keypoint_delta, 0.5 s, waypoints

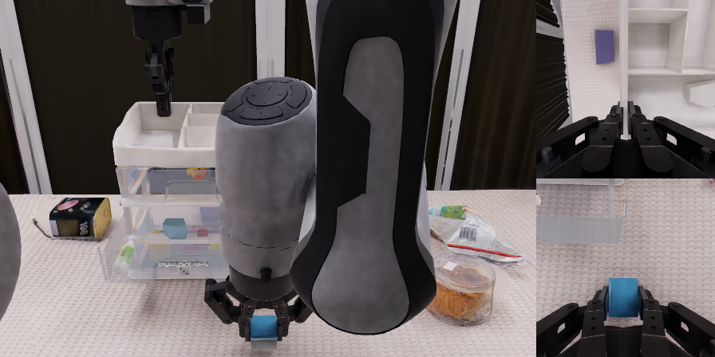R -5 404 482, -1 95 33, 100 1 3, 30. L -171 209 797, 0 100 -1, 2 -1 -100, 5. Camera 445, 0 40 92, 100 0 0

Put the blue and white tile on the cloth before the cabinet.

R501516499531501500472501498 L500500500500500505500500495
